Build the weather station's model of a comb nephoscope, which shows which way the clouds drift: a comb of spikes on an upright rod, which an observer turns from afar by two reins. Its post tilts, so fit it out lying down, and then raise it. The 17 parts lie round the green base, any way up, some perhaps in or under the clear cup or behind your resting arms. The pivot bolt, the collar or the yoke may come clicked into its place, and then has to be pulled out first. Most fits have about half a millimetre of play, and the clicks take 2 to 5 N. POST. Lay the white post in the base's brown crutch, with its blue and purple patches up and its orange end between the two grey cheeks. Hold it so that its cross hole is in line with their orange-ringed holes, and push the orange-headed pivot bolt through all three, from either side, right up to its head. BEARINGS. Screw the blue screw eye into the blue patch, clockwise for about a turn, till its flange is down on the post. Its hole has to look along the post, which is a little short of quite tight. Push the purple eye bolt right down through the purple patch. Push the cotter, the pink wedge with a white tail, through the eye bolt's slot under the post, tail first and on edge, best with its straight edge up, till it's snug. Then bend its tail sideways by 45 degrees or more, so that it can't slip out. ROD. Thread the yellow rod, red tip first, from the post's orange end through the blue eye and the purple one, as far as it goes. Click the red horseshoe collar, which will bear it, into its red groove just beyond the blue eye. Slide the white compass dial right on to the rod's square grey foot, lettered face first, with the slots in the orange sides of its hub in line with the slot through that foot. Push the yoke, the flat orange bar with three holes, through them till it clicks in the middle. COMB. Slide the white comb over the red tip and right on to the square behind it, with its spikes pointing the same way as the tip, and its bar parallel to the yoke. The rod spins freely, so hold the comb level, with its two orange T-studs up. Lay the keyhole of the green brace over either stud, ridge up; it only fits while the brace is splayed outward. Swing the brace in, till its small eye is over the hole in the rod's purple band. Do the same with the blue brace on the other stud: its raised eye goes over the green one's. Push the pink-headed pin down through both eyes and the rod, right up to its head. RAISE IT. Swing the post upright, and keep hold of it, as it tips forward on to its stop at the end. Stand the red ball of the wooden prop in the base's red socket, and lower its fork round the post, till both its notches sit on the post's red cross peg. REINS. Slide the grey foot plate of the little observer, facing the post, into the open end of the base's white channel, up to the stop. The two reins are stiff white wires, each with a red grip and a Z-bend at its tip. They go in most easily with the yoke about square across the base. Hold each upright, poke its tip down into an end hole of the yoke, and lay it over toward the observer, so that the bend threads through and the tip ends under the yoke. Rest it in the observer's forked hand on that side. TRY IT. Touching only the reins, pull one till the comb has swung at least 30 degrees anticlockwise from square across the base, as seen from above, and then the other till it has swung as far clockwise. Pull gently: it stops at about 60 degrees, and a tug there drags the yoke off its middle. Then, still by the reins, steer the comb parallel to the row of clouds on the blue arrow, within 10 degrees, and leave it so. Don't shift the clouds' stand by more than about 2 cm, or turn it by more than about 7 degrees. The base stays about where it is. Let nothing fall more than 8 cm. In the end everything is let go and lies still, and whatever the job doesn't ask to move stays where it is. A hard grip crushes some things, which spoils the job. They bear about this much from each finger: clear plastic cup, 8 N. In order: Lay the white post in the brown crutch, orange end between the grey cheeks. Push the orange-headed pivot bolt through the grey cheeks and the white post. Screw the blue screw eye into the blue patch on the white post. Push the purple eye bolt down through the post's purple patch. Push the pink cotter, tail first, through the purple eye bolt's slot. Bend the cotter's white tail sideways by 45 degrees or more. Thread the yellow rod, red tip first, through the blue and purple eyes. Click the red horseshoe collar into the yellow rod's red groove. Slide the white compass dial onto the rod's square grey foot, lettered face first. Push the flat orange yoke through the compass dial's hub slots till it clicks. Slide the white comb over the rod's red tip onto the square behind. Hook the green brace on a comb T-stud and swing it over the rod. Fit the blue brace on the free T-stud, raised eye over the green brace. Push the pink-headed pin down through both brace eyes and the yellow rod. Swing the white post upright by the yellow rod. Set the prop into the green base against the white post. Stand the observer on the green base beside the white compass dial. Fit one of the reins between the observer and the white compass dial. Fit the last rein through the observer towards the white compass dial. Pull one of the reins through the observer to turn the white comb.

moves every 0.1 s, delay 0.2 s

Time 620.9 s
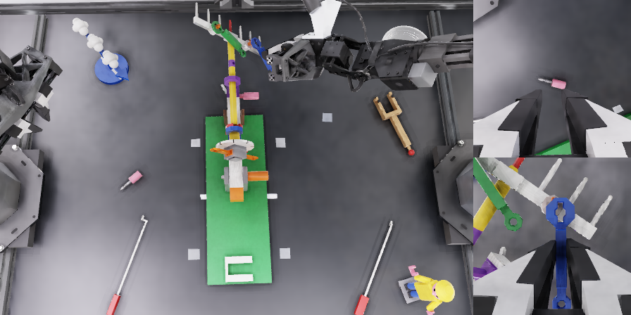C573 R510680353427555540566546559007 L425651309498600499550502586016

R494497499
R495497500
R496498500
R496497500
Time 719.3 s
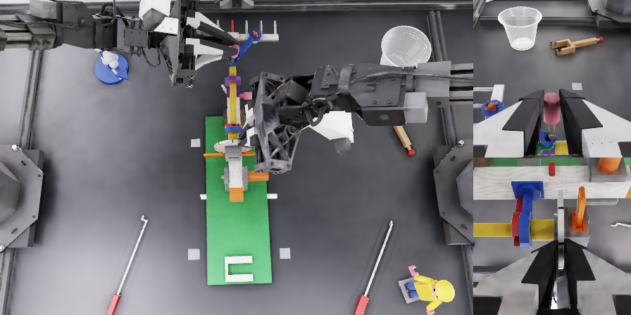C573 R497667307450587499505501400003 L496660345598520500500499400012

L496511503499499503490
L496511502499499503490
L496511503499499503490
L496511503499499503490
L496511502499499503490
L497504501500499499490
L499497500500500496490
L498497501499500495490
L497497502499500495490
L496500503
L496502503
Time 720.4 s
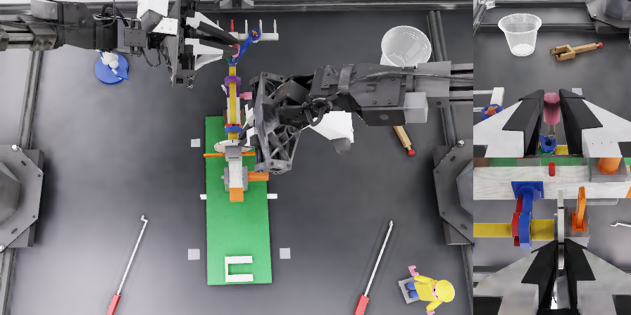C573 R497667307450587499505501400003 L497659345599516500500500400012

L496504502
L497506502
L498506501
L498506501
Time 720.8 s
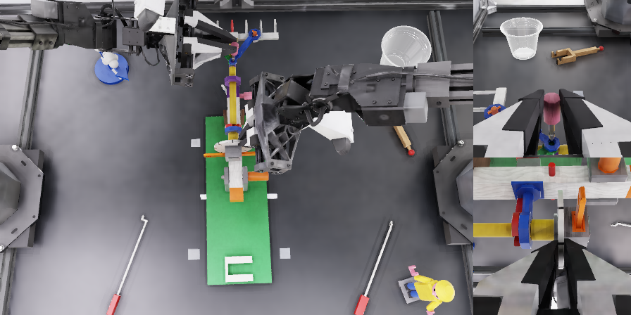C573 R497667307450587499505501400003 L496659346599514500500500400012

L497505500
L497506500
L497506500
L496506500
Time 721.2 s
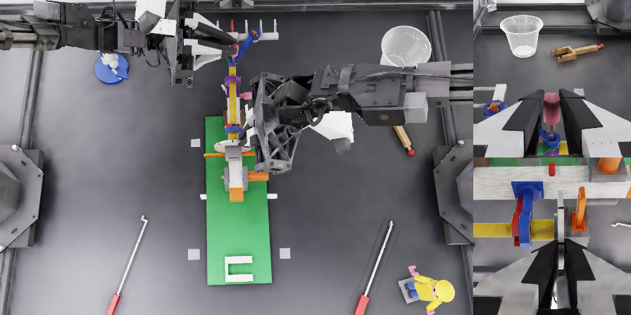C573 R497667307450587499505501400003 L496661346599514500500500400012

L497505501
L497506501
L498504500
L497503500
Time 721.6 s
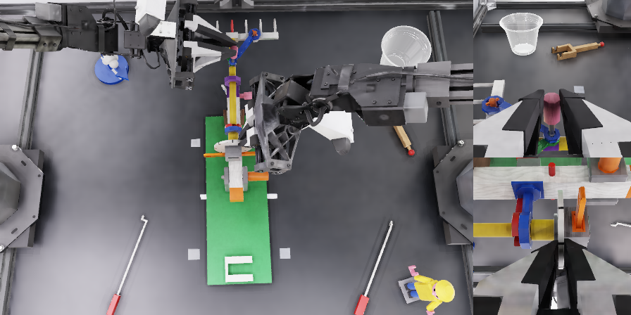C573 R497667307450587499505501400003 L496662346599514500500500400012

L497502500
L498502500
L498502499
L498502500
L498502500
hold
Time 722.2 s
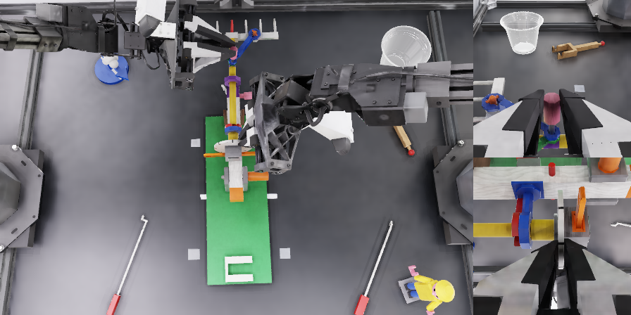C573 R497667307450587499505501400003 L496663346599514500500500400012

hold
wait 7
L499502499500499501490
L499504499
L499505499
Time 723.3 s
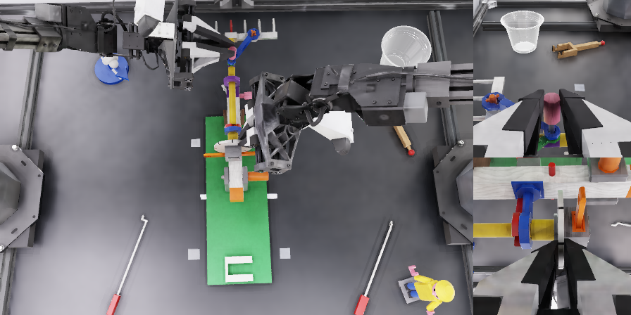C573 R497667307450587499505501400003 L495663346599514501501499400012

L500505500
L500507500
L500508499
L500507500
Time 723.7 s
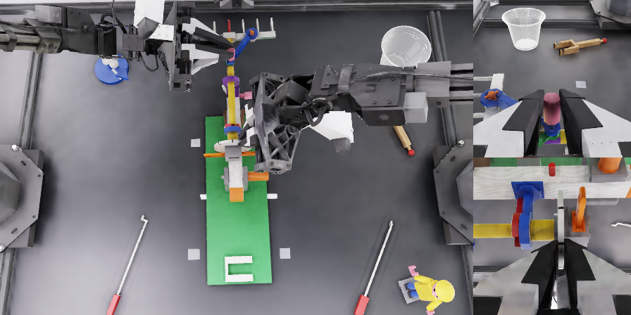C573 R497667307450587499505501400003 L495664346599515501501500400012

L500508499499500502490
L500507499
L499507498
L499505500
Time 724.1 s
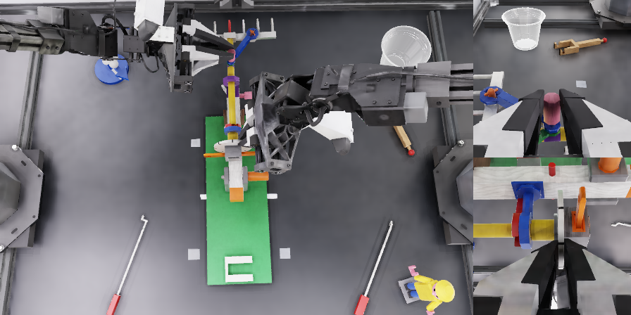C573 R497667307450587499505501400003 L495665346599514501501500400012

L500504500500500501490
L500504499
L500504499
L500504499
L500504500
L500504500
L500504499
L500503499
L500504500
L500504500
L500503500
L500503500
L500503500
L500504500
L500503500
L500503500
L500503500
L500503500
L500503500
L500503500
L500504500
L500503500
L500503500
L500503500
L499501500499500502490
L498498500500499503490
L498498500
L499498500
L499497499
L499498500
L499497500
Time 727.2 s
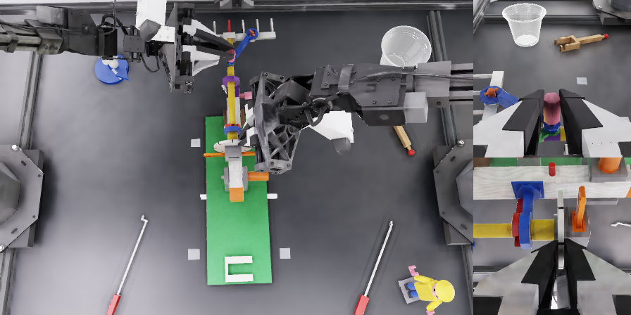C573 R497667307450587499505501400003 L495665346599516502502500400012

L499497500
L499498499
L499498500
L500497500
L500497500
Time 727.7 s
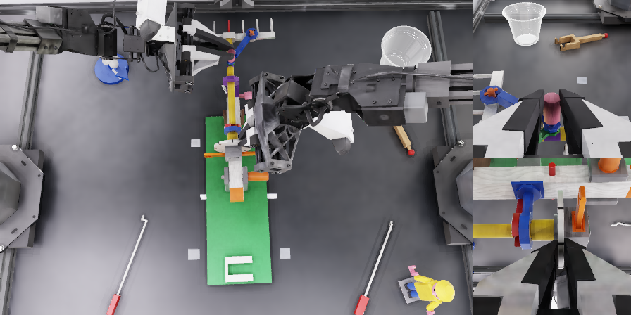C573 R497667307450587499505501400003 L495665346599517502502500400012

L500497500
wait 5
L500500500
L500502500500499502490
L499502499
L498502498
L498503499
L498503501
L499505500
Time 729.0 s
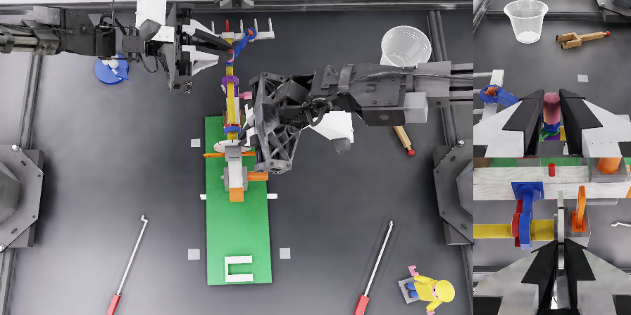C573 R497667307450587499505501400003 L494665346598518503503500400012

L500504501
L500504500
L501504499
L500504499
L499505499
L499505500
L498504501
L499505501
L501505500
L500505500
L500507499
L500506499
L500505500
L500505499
L500505500
L500505500
L500505500
L500504499
L500504500
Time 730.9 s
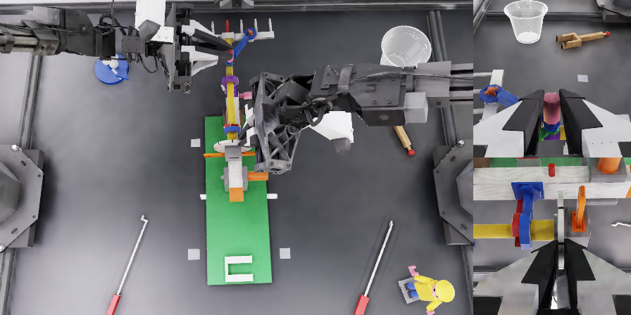C573 R497667307450587499505501400003 L494665346598518503503500400012

L500504499
L500503499
L500502499
L500502500
L500502500
L500502500
L500502500
L499502500
hold
hold
L500502499
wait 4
L500499501
L501498501
L500499501
L500501500
L500502500
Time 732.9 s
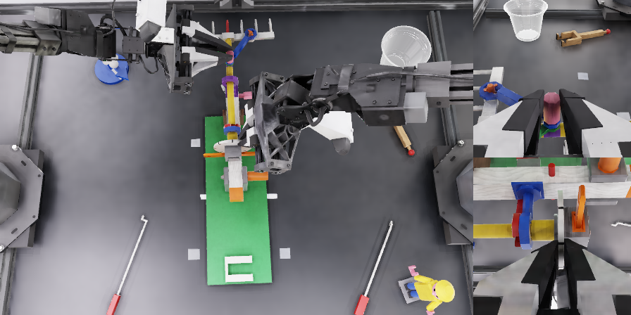C573 R497667307450587499505501400003 L494666346598518503503500400012

L500502500
L500502500
hold
L500500500
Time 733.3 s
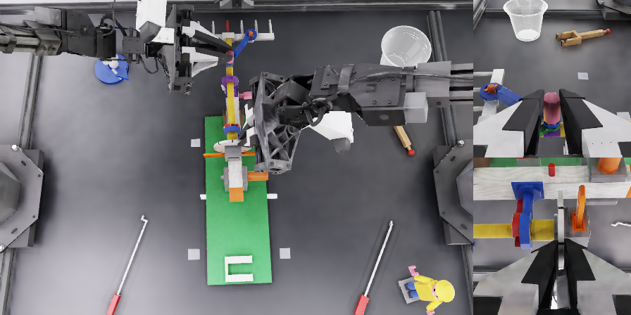C573 R497667307450587499505501400003 L494666346598518503503500400012

L501498501
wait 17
L500499500499500500514
hold
L500498500499500499496
L502493501500500497490
L502492502500500497494
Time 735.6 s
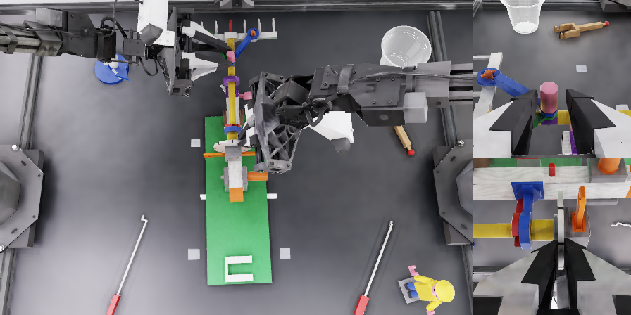C573 R497667307450587499505501400003 L494668345598521502502500400021

L501493502
L501494501
L501494502
L502496501501500499508
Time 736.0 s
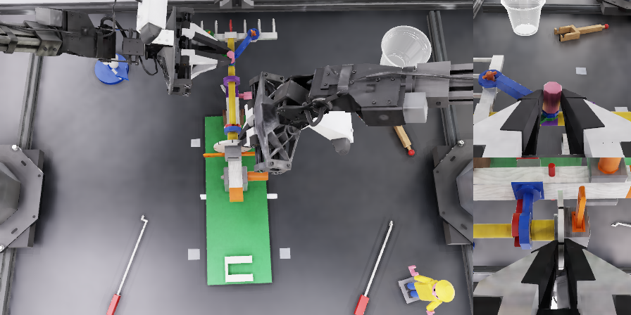C573 R497667307450587499505501400003 L494668345598520502502499400014

L501496501501500499508
L501497501500500499505
L501497501
hold
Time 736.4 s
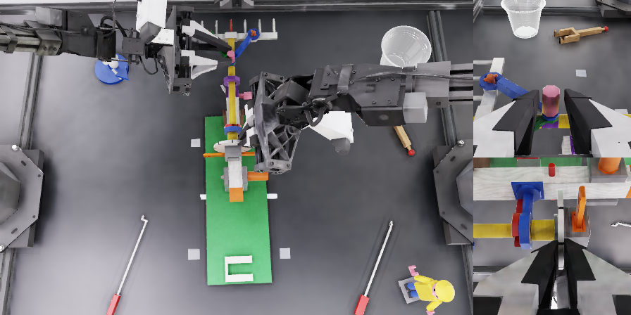C573 R497667307450587499505501400003 L494667346598519502502499400021

hold
L493498500501500501500
L487498501
L487498501
L487499500
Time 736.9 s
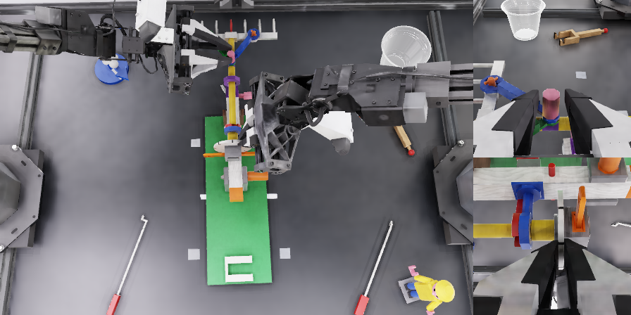C573 R497667307450587499505501400003 L493666346598518502502500400021

L488499498
L489500497
L488500498
L488500498
